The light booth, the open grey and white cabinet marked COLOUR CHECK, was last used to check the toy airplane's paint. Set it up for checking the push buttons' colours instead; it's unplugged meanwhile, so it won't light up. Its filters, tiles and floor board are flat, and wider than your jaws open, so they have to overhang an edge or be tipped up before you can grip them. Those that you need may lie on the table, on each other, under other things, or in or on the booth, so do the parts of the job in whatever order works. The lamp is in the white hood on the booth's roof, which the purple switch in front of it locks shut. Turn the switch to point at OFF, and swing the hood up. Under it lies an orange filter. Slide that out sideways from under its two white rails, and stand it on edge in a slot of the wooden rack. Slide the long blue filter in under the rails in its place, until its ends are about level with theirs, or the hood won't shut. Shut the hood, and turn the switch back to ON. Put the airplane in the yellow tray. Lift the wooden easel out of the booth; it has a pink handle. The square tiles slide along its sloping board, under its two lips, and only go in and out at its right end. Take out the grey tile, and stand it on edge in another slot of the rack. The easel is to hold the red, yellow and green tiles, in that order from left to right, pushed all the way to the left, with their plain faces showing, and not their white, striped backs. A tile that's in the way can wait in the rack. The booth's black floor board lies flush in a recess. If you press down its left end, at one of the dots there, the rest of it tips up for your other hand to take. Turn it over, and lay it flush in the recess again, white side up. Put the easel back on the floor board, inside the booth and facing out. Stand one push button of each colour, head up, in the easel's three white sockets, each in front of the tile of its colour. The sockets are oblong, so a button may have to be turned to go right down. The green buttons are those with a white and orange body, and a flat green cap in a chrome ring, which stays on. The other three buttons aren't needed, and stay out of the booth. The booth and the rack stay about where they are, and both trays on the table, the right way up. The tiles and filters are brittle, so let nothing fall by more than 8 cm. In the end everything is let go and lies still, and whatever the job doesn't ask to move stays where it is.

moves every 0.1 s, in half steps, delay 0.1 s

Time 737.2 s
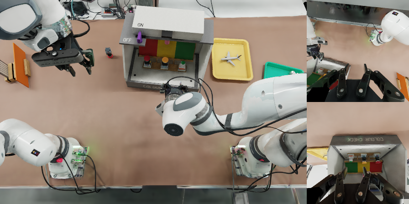C570 R524704353509556582401501510056e613596282 L431643330502598483401499484052e361596249

hold
hold
hold
hold
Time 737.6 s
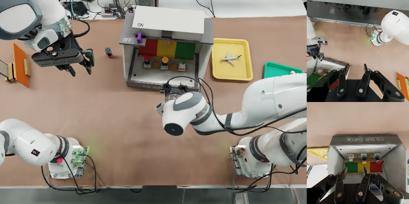C570 R524704353509556582401501510056e613596282 L431643330502598483401499484052e361596249

hold
hold
hold
hold
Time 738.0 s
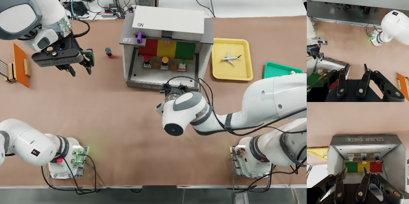C570 R524704353509556582401501510056e613596282 L431643330502598483401499484052e361596249

hold
hold
hold
hold
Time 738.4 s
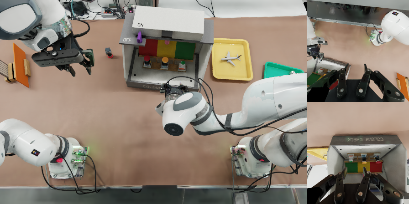C570 R524704353509556582401501510056e613596282 L431643330502598483401499484052e361596249

done
